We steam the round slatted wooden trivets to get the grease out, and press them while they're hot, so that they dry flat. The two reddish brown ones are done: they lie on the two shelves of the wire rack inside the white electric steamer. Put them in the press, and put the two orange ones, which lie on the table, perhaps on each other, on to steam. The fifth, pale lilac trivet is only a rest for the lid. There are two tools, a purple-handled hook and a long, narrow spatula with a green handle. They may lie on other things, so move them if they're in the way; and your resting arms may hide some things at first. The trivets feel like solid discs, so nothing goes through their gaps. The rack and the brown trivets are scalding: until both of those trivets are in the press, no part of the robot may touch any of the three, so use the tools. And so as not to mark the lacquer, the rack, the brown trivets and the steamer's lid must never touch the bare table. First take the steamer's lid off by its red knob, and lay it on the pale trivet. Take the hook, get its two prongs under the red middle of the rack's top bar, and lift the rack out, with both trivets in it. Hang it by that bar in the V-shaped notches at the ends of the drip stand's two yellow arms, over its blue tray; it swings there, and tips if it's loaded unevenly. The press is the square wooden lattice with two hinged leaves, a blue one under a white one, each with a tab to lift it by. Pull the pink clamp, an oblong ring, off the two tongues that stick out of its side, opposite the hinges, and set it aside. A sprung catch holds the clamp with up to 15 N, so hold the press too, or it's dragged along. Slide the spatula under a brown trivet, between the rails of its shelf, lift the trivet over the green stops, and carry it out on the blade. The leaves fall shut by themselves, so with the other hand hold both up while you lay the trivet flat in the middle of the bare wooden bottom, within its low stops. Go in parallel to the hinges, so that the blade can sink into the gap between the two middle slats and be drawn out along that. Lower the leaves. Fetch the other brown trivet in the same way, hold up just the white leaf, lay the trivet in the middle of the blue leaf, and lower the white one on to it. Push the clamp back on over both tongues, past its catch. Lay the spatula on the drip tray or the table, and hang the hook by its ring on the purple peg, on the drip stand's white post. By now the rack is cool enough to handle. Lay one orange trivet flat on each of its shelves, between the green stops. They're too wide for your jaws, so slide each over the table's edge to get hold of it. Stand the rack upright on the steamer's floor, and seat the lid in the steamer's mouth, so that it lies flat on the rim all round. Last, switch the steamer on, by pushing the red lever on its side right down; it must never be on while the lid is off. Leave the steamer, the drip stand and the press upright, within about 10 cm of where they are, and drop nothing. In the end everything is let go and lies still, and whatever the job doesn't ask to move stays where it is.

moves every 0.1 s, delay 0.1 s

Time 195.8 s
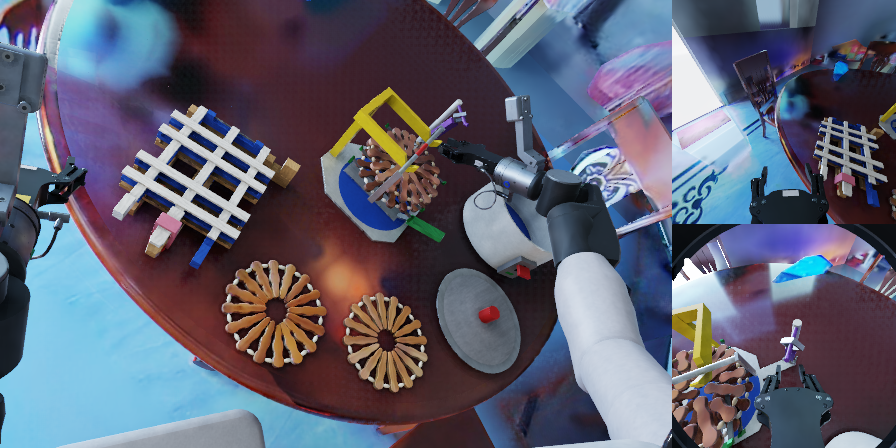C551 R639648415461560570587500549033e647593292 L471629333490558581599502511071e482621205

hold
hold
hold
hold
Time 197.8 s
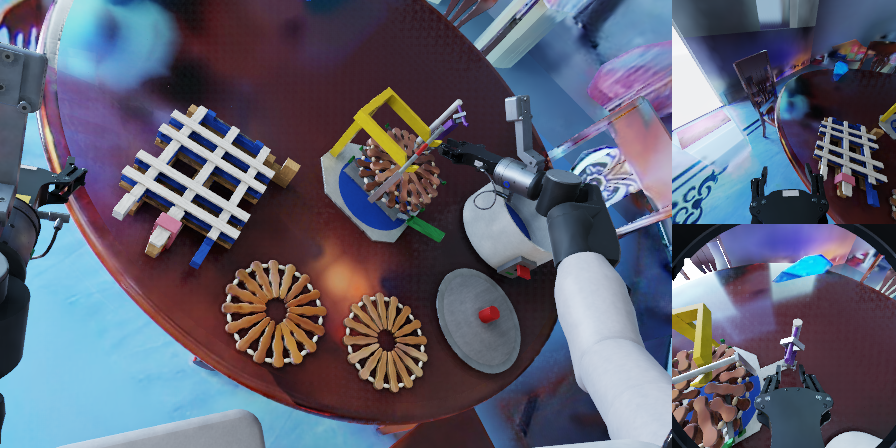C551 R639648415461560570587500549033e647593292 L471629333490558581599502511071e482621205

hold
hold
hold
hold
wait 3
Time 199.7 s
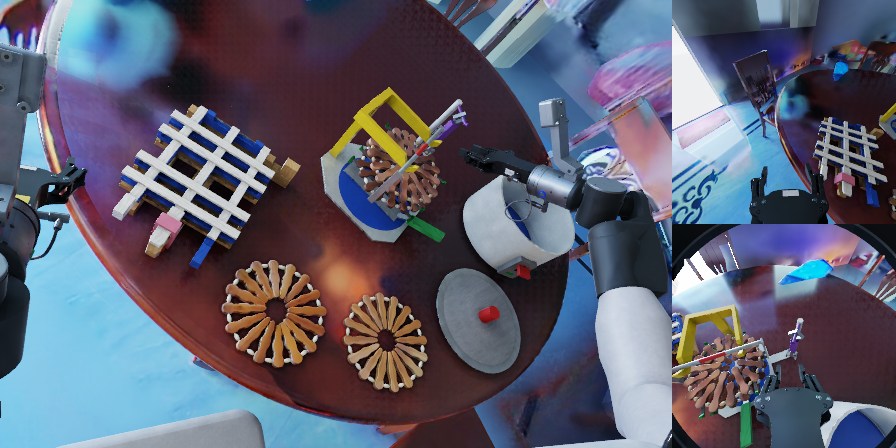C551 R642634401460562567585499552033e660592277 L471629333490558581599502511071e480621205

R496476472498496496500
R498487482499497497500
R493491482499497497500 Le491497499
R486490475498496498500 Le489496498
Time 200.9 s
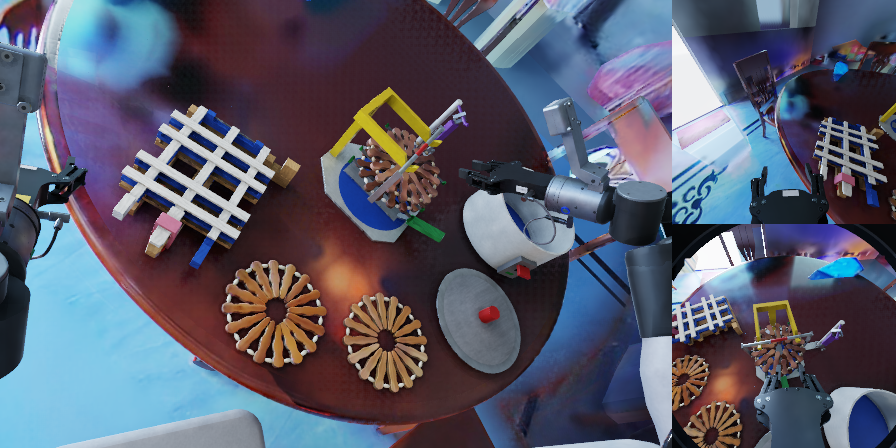C551 R626621376457570556576495564033e670587261 L471629333490558581599502511071e475619204

R473496474498495498500
R484498484499497498500
R482499485499497498500 Le490495499
R477498480498496498500 Le487494499
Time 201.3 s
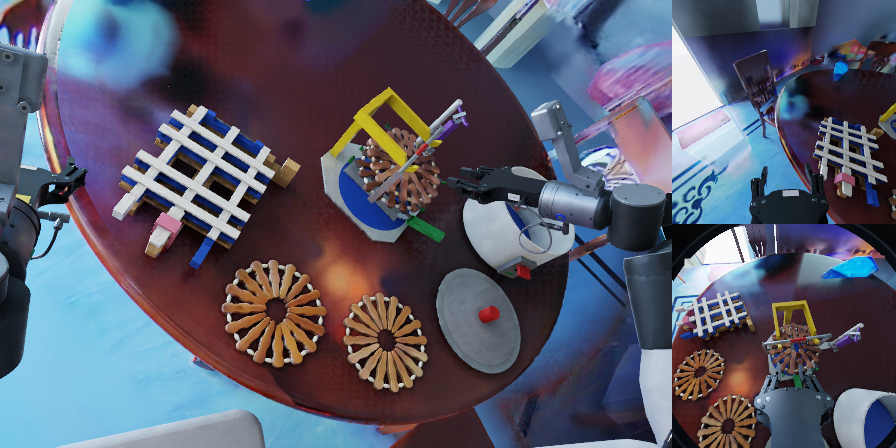C551 R618620368456573552573495568033e670588258 L472629333490558581599501511071e474618204

R471497476499495498500
R482499485499497498500
R479502489499496499500e502495504
R472503489499495498500
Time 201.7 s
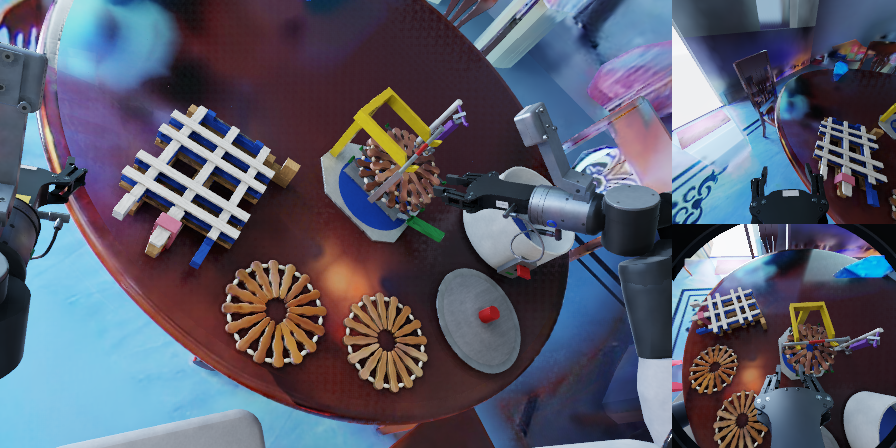C551 R608620361455575548569495572033e669588258 L471629333490558581599502511071e471617204

R467503487498494497500 Le490495499
R479500493499497498500 Le488494499
R478502499500497499500 L507505497500502501500
R470506500499495499500e495497521 L516511494500505500500
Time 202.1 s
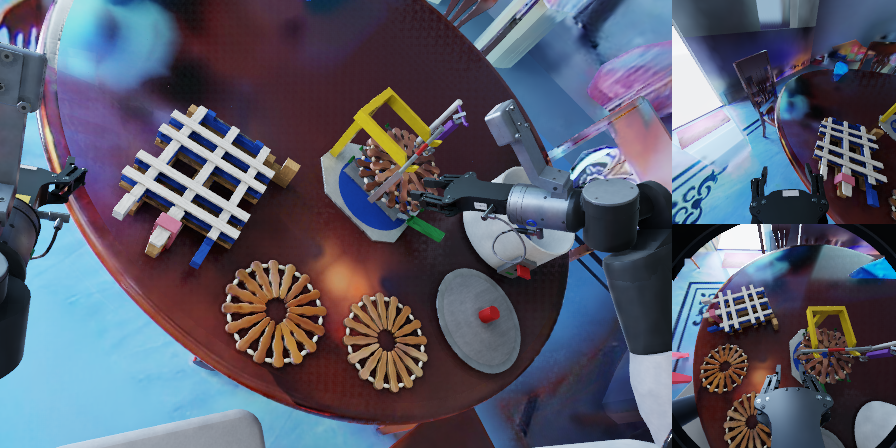C551 R598622357455578544565495576033e669588262 L472629333490557581599502511071e468615203

R463508499499494499500e492498525 L521515491500506499500
R480503502500497498500 L512509494500503500500
R479504504499497499500 L514510493500504500491
R472509506499496499500 L519512493501505500491e492492490
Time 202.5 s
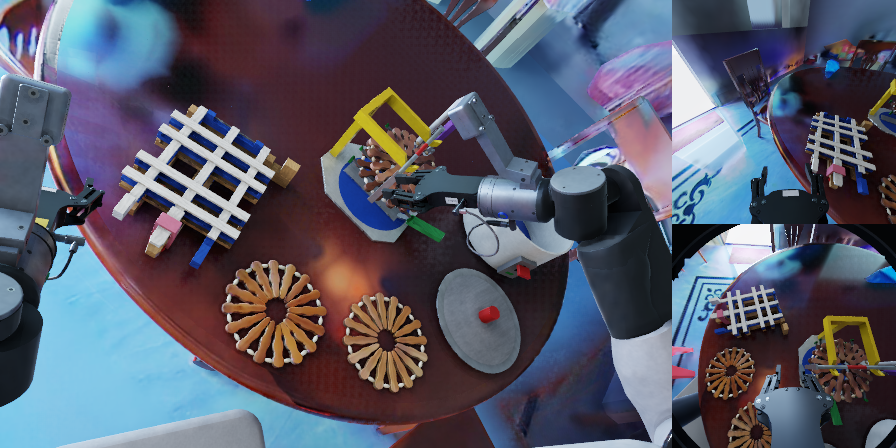C551 R587625357454579539560495580033e666588270 L478633330495557582600501505069e467613199

R464510506499495499500 L524517490500506500494
R477504504500497499500e490500518 L515511493499504500500
R477504504499497500500e490498518 L515511493499505500495
R473509507499496498500 L519513492500506500495
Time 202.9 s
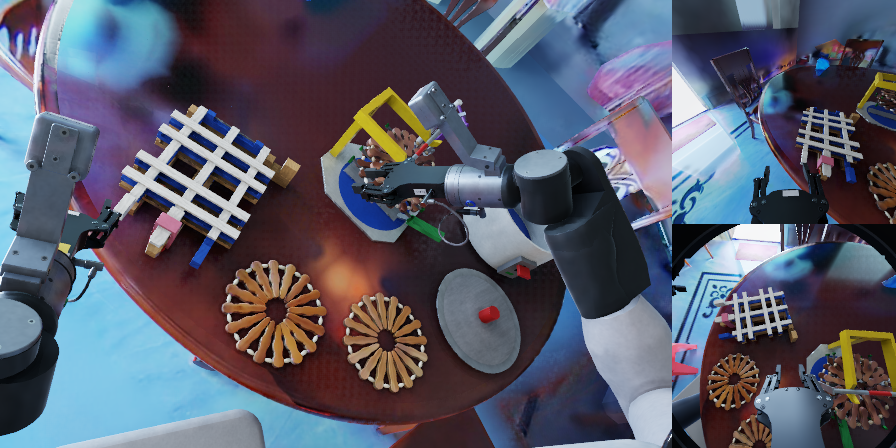C551 R576629358453581535555496583033e660591278 L485638328501556583600501498062e464611196

R465511506499495498500 L523517489500506499500
R476504503499497500500 L515512493500504499500
R477505504499497500500 L515512493499504500494
R472509506499496499500 L518514492500505500494
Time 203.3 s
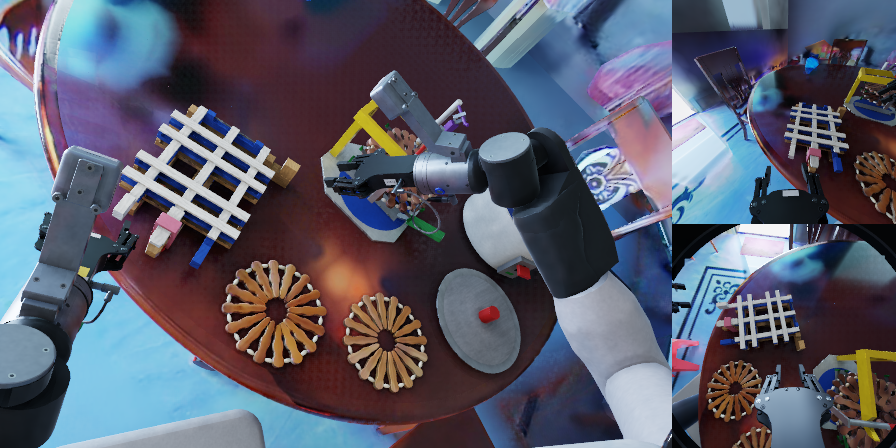C551 R566632360453582532551496586033e653592286 L492643325507556583600500491057e463609193

R464512504498495499500e477499523 L523517490500507499500
R477506503499497499500e487496516 L514512493499504500500
R479506505500496499500 L514512496500504500493
R472510506499495499500 L519515497501507500493
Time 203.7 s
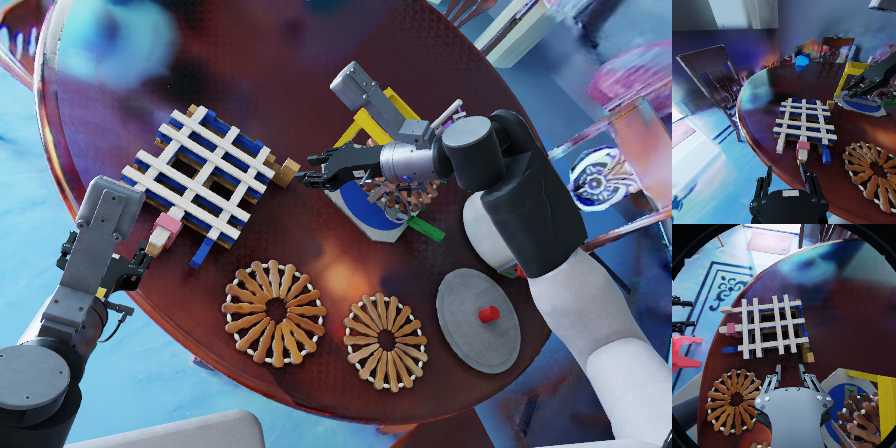C551 R555637362453584527546497589033e646592293 L499647322513555582599500485052e463608192

R465513505498494498500 L523519495500508499500
R478506504499497499500 L513512497500505500500
R481509504499497500500 L510510503500504500500
R480515505499497499500 L510510508501504500500
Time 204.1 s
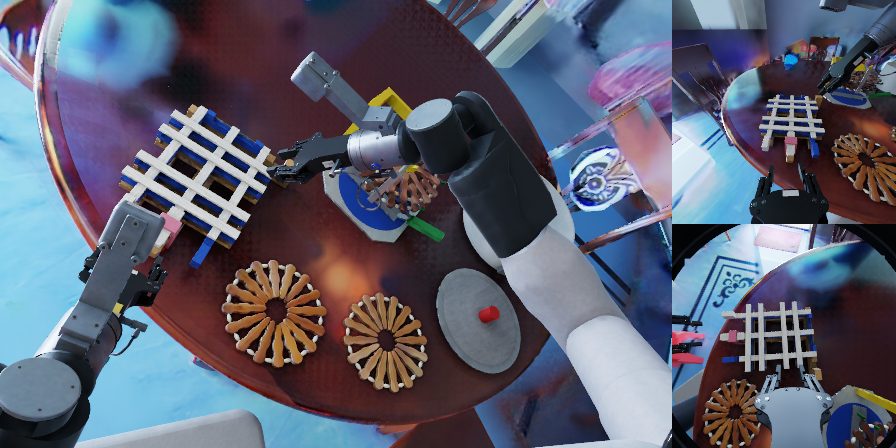C551 R545641364453585522540498592033e638592299 L505653321520555581597500476047e462608193

R478516504499497499500 L510511508501503500500
R481511503499497500500 L509509506500502500500
R489507502e493494507 L506505504
R493507502e496493506 L504504506500502499500
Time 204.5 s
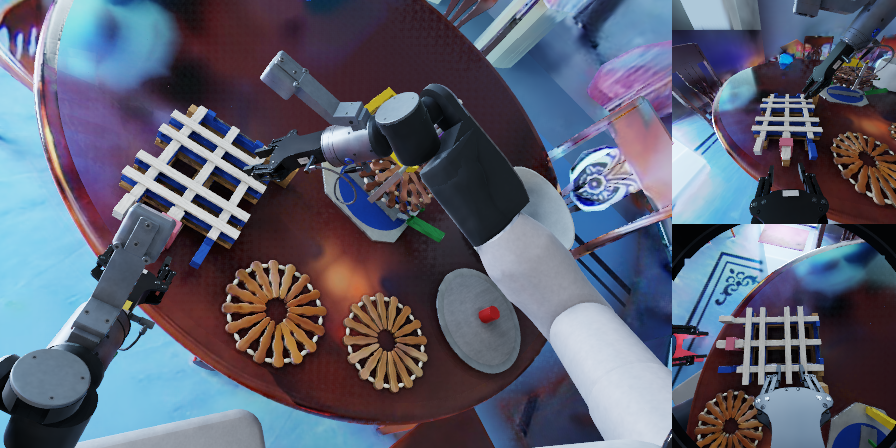C551 R537646365453586519536500593033e631592302 L509657324523554581596500473047e463610196

R496508504501499499500 L504505508501503500500
R497509504 L503505509
R496507502499499500500 L504504507500502500500
R496506501 L503503506
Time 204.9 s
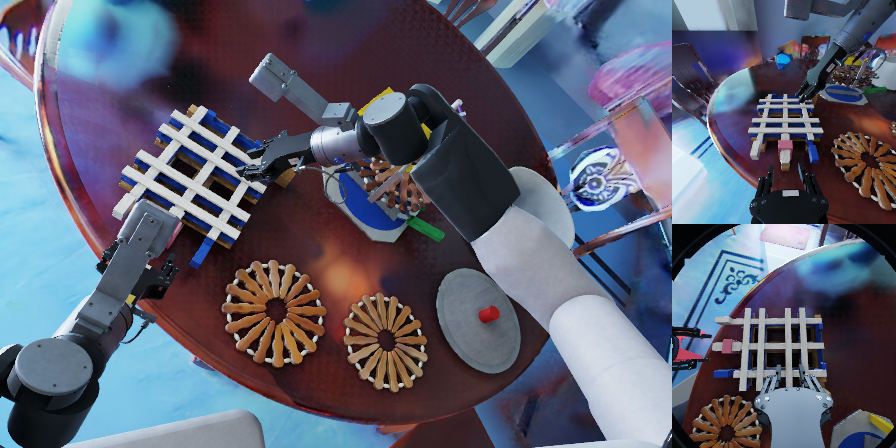C551 R535650366453586518535499594033e629591304 L510659327525554580595500470047e463611199

R497506502500499500500 L502503506501502499500
R496506501 L503503506
R497506502500499500500 L502504506
R498503501 L503501504
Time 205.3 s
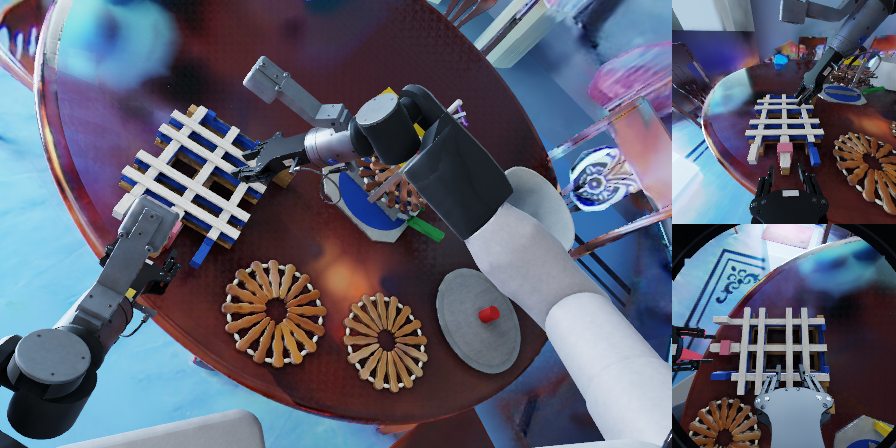C551 R534652366453586517534500594033e628591304 L510660329527553580595500468047e463612201

L502500501
hold
hold
R495507502 L503503506500501500500
R492513504 L504505511
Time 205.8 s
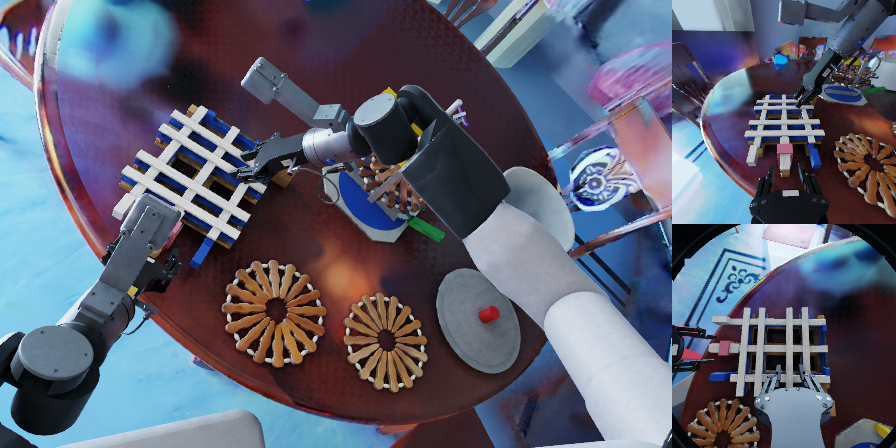C551 R534653366452586517534500594033e627591305 L511661330528553580595500468047e464613202

R494510502 L503503509
R495509502 L503503508
R495510503 L503504508500501500500
R495510502 L503504509
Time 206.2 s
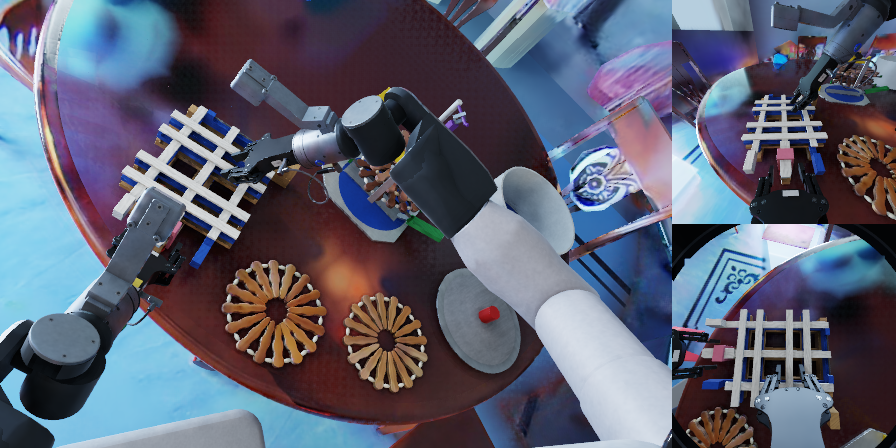C551 R531657368452586517533500594033e624592305 L512663333528553580594500467047e465614205

R496508502 L502503507
R498504501 L502502506
L502502506
L503502506
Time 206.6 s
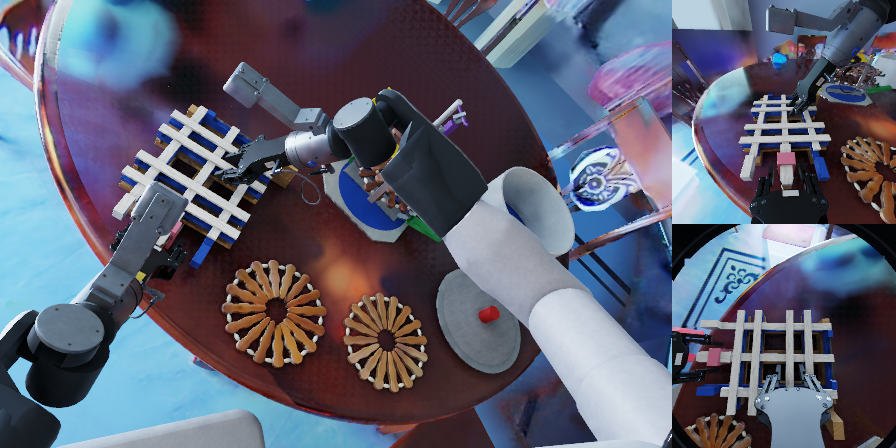C551 R530659368452586517533500594033e622592305 L513664336528553580594500466047e466615208

L503503506
L502503506
R500501500500499500467 L501501503500501500460
R500501500500499500467 L501500501500501500460
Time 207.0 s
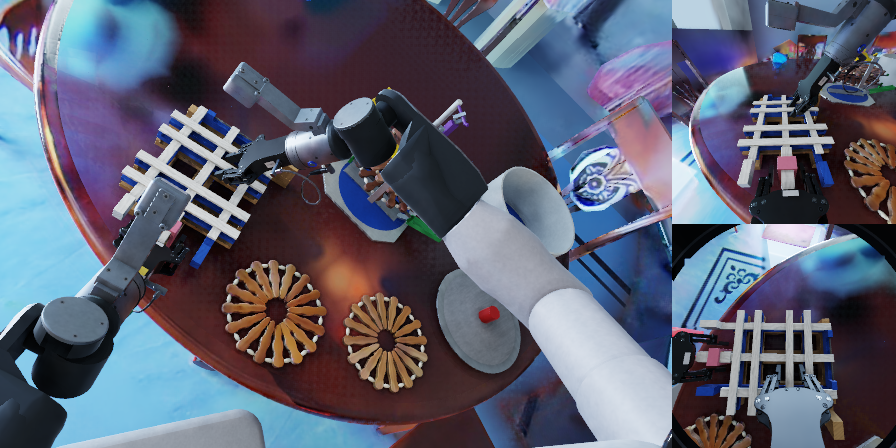C551 R530659368452586517533500594027e622592305 L513665338529553580594500466040e467616210

R500500500500500499479 L501499500500501500467
R500500500500500500487 L500500500500500500470
R500500500500500500487 L500500500500500500470
R500500500500500500487 L500500500500500500470
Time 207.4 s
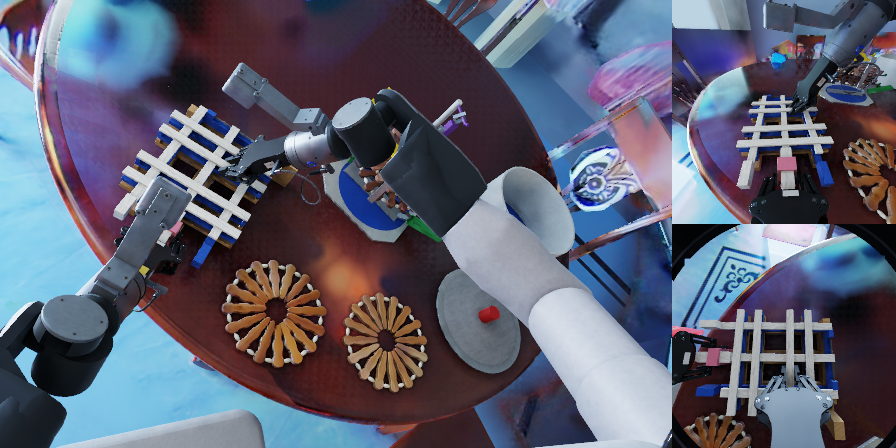C551 R530659368453587517533500594014e622592305 L514665338529553580594500465031e467616210

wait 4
L498499496
L497499491
L496499488
L494500487
R502500503 L493501484
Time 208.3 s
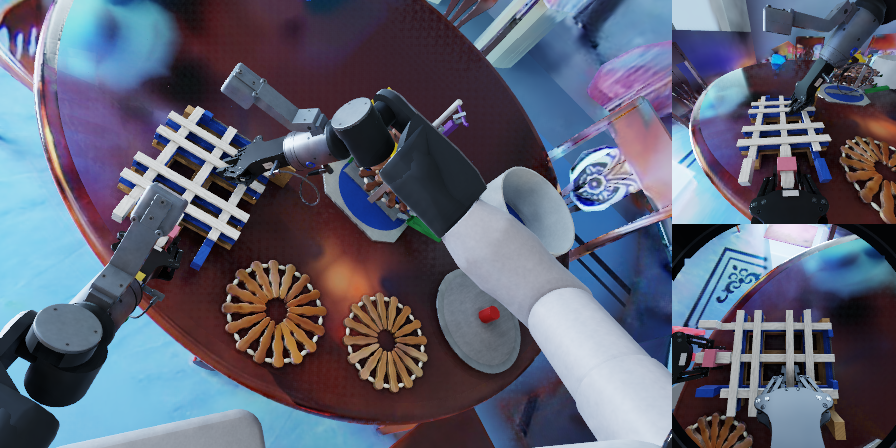C551 R529659367452586516532501595014e621592305 L513664335530552580594500465031e466615207

R504501504 L493503482
R505501506 L494504483
R505501506 L496501490
R505501505 L496501492
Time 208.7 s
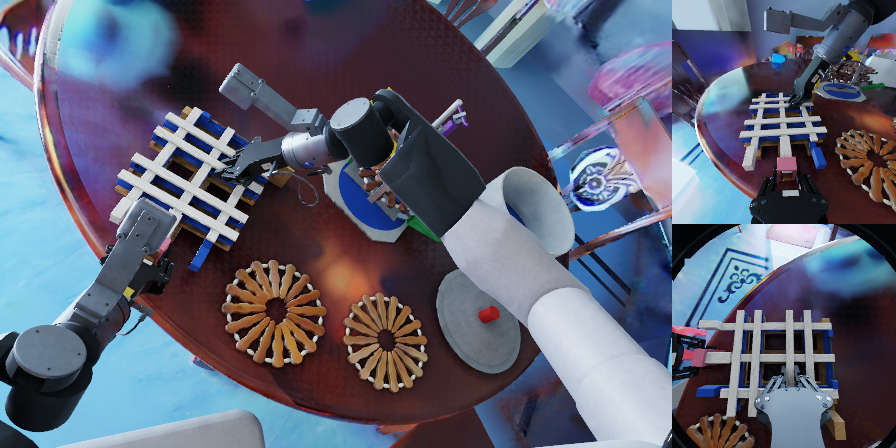C551 R528659367452586515532501595014e621592305 L511664330530553580594500465031e463612203

R505501505 L496501492
R504500504 L497499492
R503500503 L497499493
R503500503 L498499493
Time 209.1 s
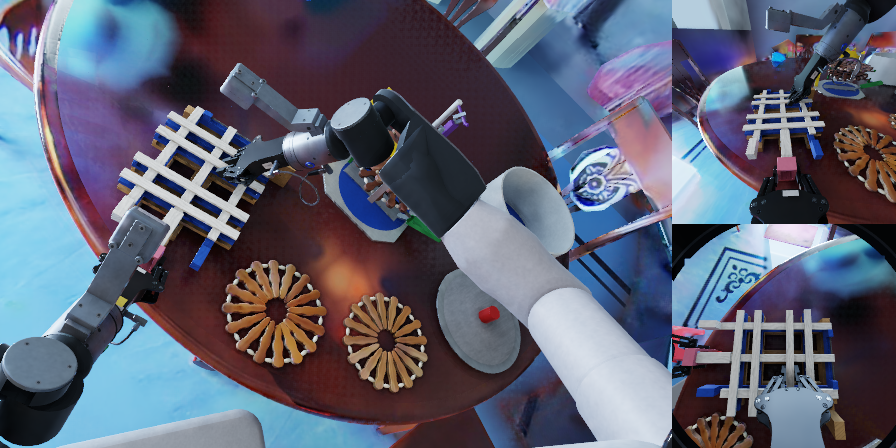C551 R529659367452586516532500595014e621592305 L509665327530553579594500465031e462611200

R503500503 L497499493
R503500503 L498498496
R503500503
R502500502
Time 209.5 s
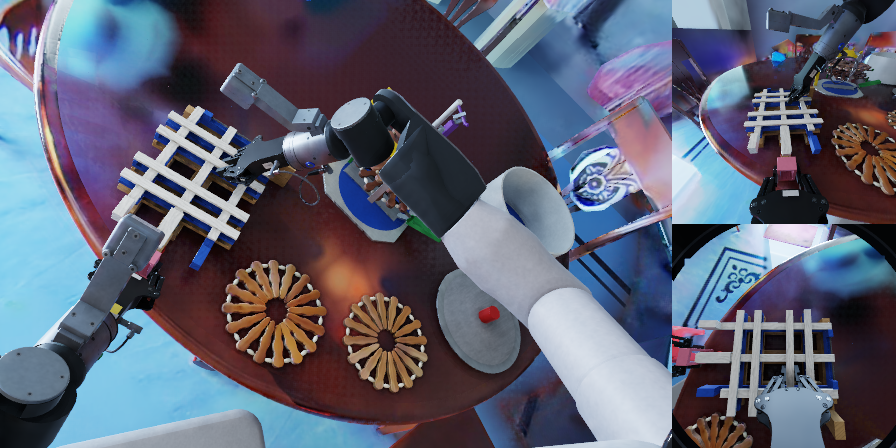C551 R529659368452586516532500595014e621592305 L509665324530553579594500465031e461610199

R502500502
hold
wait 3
R500500500500500500517 L498486501
R500500500500500500517 L495471502
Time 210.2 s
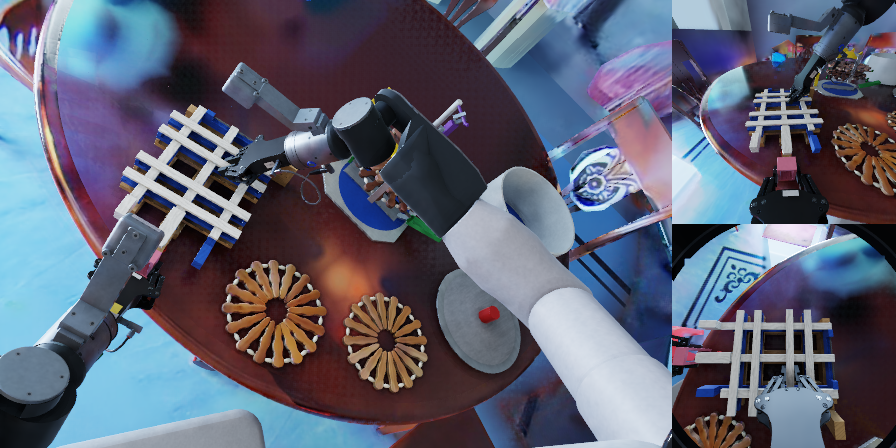C551 R530659368453587517533500594015e621592305 L508664324529553579594499465031e461609198

R499500499500500500514 L496473503
R498499499 L495474504
R498499499 L493470504
R498499498 L492467506
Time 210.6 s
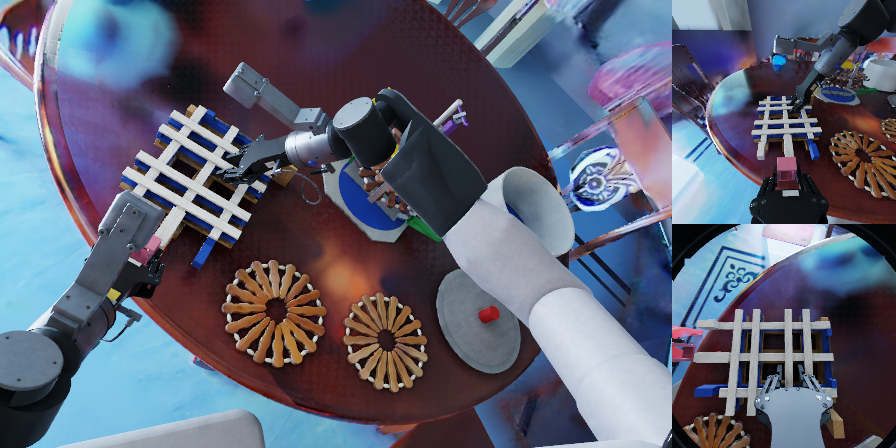C551 R530659369453587517533499594029e622592305 L506653325530554579594499465031e458607198

R498500498 L488475515
R498500498 L484482523
R501494497 L479490530
R505489496 L478497532
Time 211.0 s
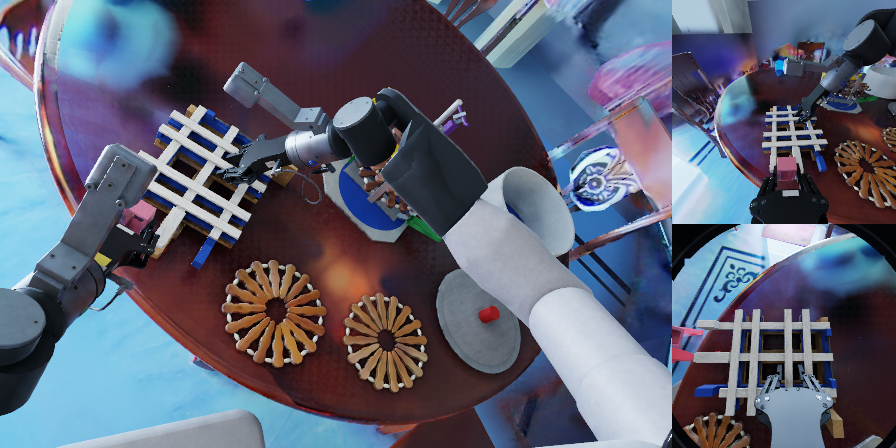C551 R530659369453587517533499594029e622592305 L502644332530553579594499465031e456607202

R506486495 L478500533
R503490496 L487500521
R510491493 L487499521
R520491489500501501500 L485501526
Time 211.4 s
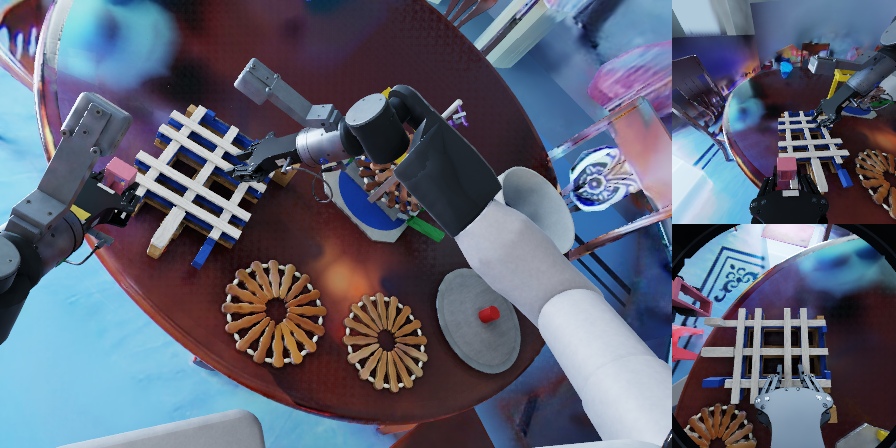C551 R533655368453587517533499594029e626591305 L494644342529553580594500465031e455608211

R527491487 L479500532
R517496489 L487500521
R519497489500501501500 L488502520
R526497485500502502500 L487505524
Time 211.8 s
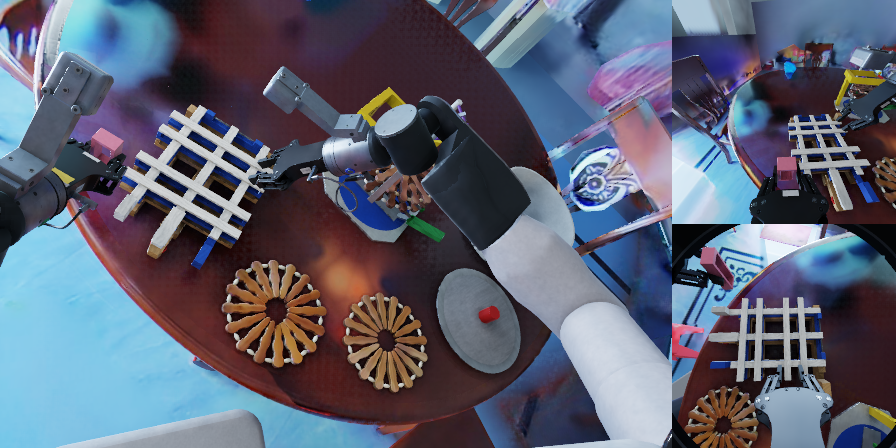C551 R542651364453586519535499594029e636590301 L488644352529553580594500466031e455608219

R535499483e536493482 L483506530
R522501487499501500500e524492490 L490503520
R522499489500501500505 L495511515
R526497485500501502505 L497521515
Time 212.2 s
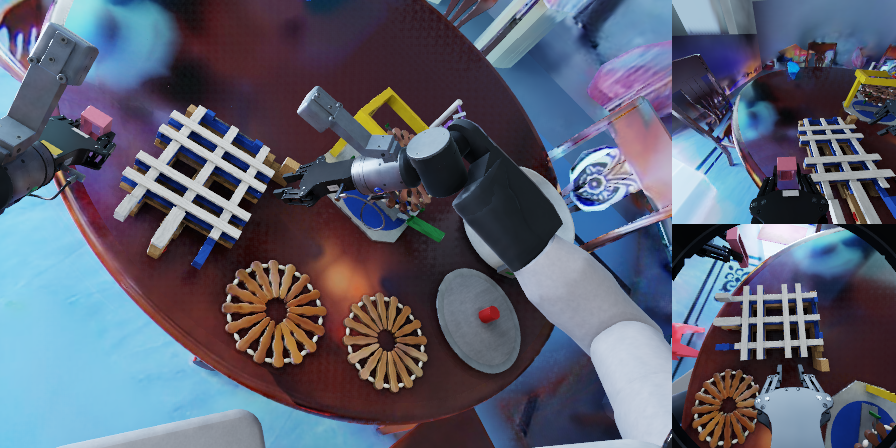C551 R552650360452585520537499593030e647588296 L483646361529553580594500466031e456608227

R534497484500502501500 L496528516
R522500488 L498517511
R521499488500502501500 L500516508
R526497485 L501519508
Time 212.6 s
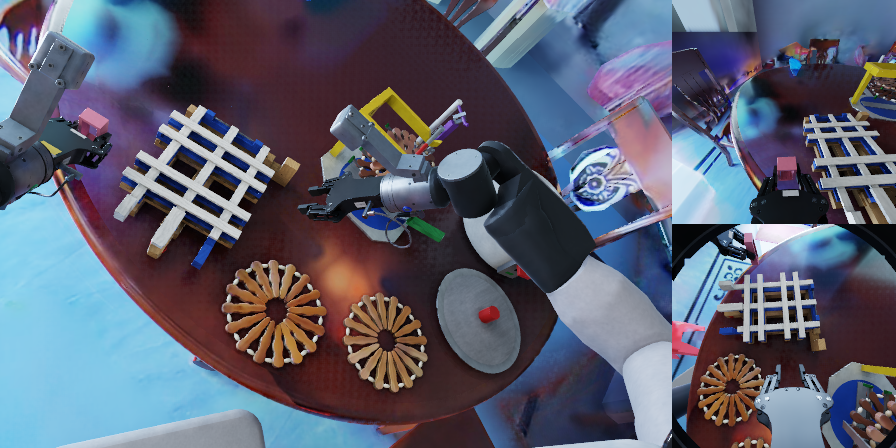C551 R563648355451584522540499592034e656584289 L482655366529553580594500466031e458609232

R535499483500502500500 L502525508
R521500488 L502516505
R521500488500501500500 L502511502
R526497485500501502500 L501510501
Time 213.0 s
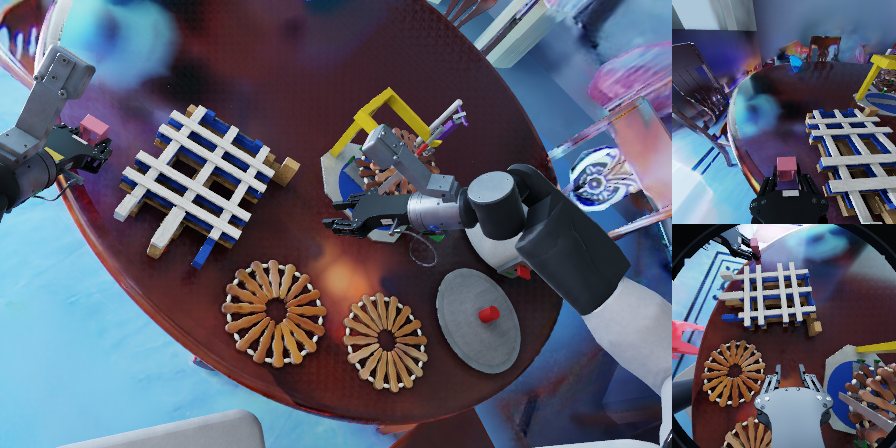C551 R573647351451584524542499591034e665579281 L482662368529553580594500466031e461610236

R536498483500502501500 L502513500
R523500488 L502508500
R523501487500502499506 L502504500
R526498485500502501506
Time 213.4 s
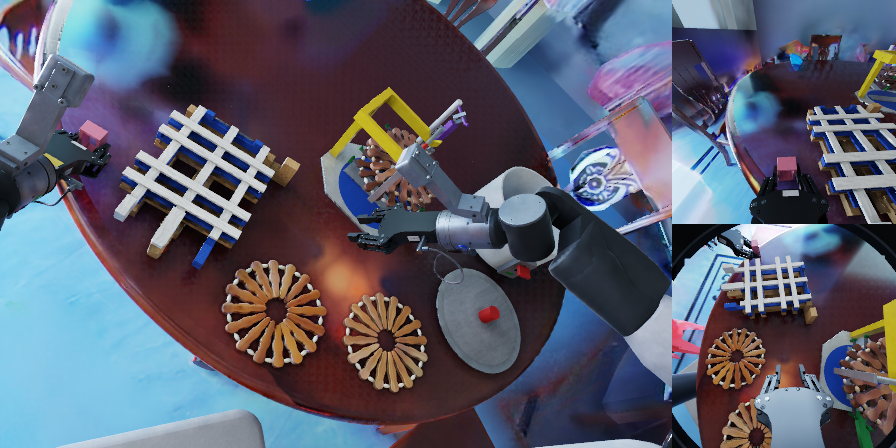C551 R584645347450583526545498589035e672569274 L482665368529553580594500466031e462610236

R535498483499502500500
R523500488 L502500501
R525502490500501499500 L502500501500500500516
R529500489500502501500 L501500500500500500516
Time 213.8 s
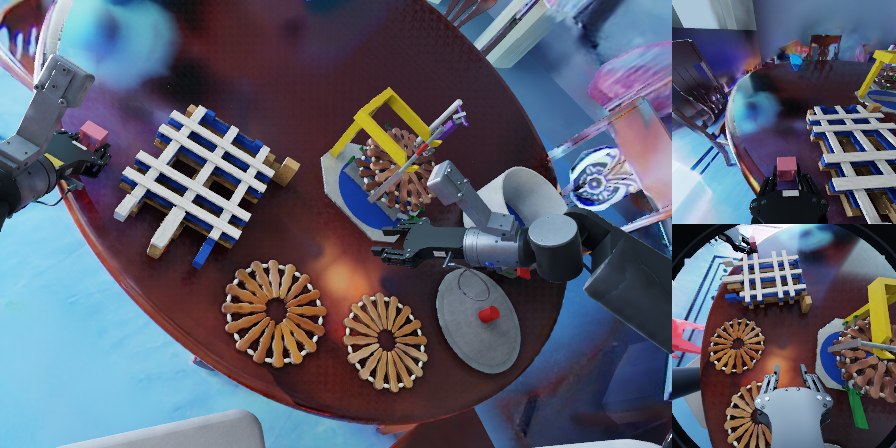C551 R594643342450582528547498588039e676556268 L482665368529553580594500466031e462610236

R538501488499503500500 L501501500500500500514
R524502491
R524503497499502500500
R529502503500502502500
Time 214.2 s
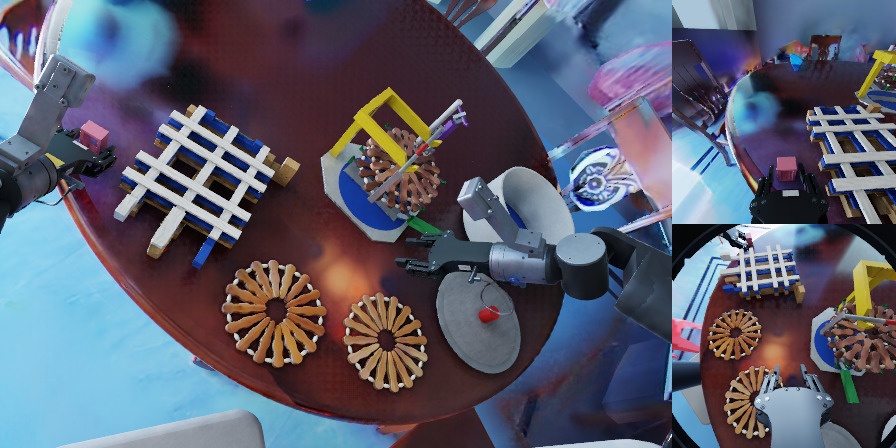C551 R605643340450581530549498587039e677545264 L482665368529553580594500466046e462610236

R538504506500503501500
R524504503
R521505507499502500500
R523505514499502502500e499503505
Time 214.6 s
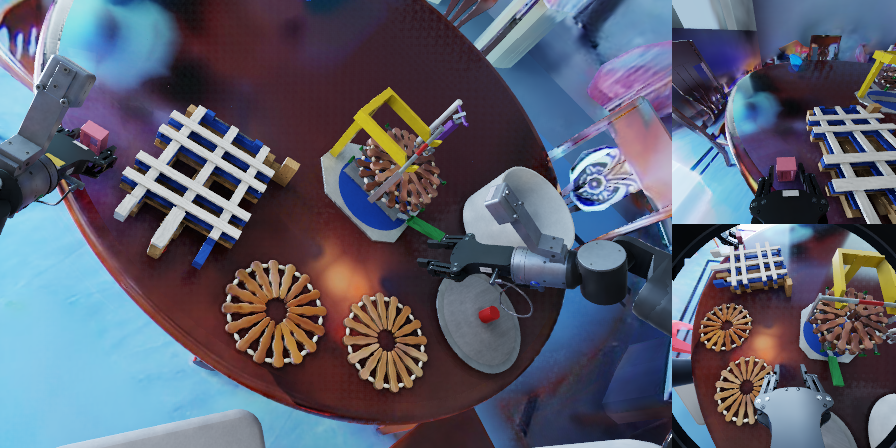C551 R617643343449580532552498586039e677541263 L482665368529553580594500466046e462610236

R529507520500503502500
R518507510
R515508512499502501500
R518508519500502502500
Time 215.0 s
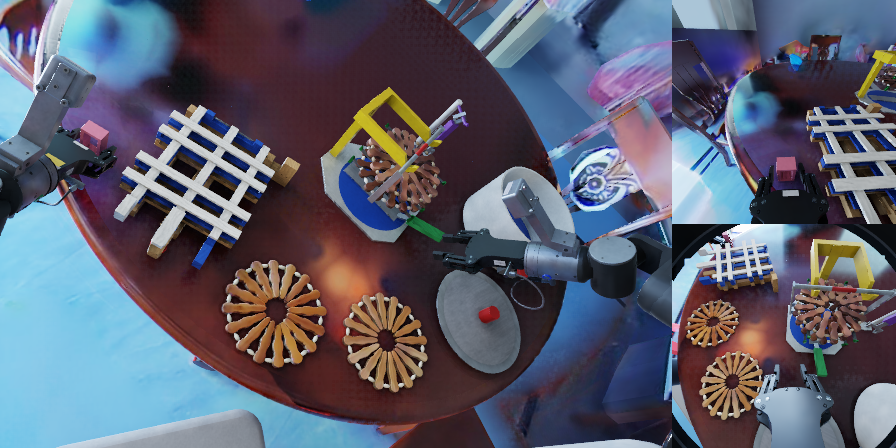C551 R627644349449579534554499584039e676543264 L482665368529553580594500466046e462610236

R524510524501503502500
R513507515
R507510516500502502500
R505513519
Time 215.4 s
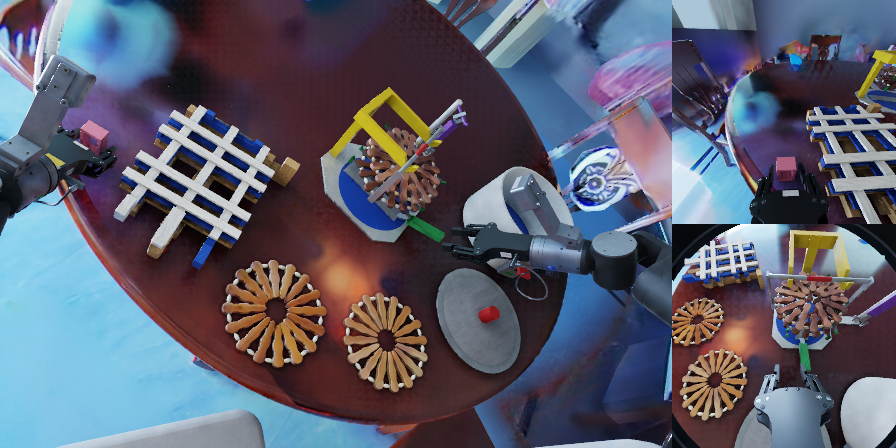C551 R635647356449578536557499582039e677551266 L482665368529553580594500466046e462611236

R505514520
R501509516500501502500
R498508512501502502500
R496509509
